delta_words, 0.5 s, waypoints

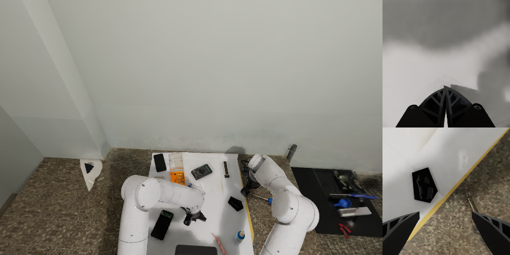R 352 1045 528, 0 100 1, 75 -1 66, 79. L 29 1142 411, 1 100 1, -87 1 49, 3. Camera 1179, 1 71 70, 100 -2 0

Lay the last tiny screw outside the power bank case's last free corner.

R right 0 tipaway 0 open 1 L left 99 up 1 away 42 cw 4 close 3
